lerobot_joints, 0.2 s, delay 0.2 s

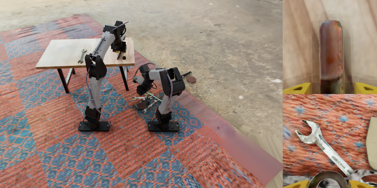R joints 25 76 42 -33 -7 -22, 255 -80 80, 32 28 -91, 74 -67 5, 29. L joints -21 115 137 -81 -7 -12, 435 69 304, 51 -6 -86, -13 -99 -1, 32. Camera -741 -84 990, 73 0 -68, 0 -100 0
{"right_j1.pos": 24.6, "right_j2.pos": 75.9, "right_j3.pos": 42.4, "right_j4.pos": -32.7, "right_j5.pos": -6.8, "right_j6.pos": -22.1, "right_grip.pos": 31, "left_j1.pos": -21.4, "left_j2.pos": 115.5, "left_j3.pos": 137.1, "left_j4.pos": -81.4, "left_j5.pos": -7.1, "left_j6.pos": -12.0, "left_grip.pos": 34}

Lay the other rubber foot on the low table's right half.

{"right_j1.pos": -4.1, "right_j2.pos": 75.8, "right_j3.pos": 46.2, "right_j4.pos": -35.9, "right_j5.pos": -17.2, "right_j6.pos": -39.4, "right_grip.pos": 0, "left_j1.pos": -24.5, "left_j2.pos": 99.9, "left_j3.pos": 129.6, "left_j4.pos": -86.2, "left_j5.pos": -5.6, "left_j6.pos": -8.2, "left_grip.pos": 47}
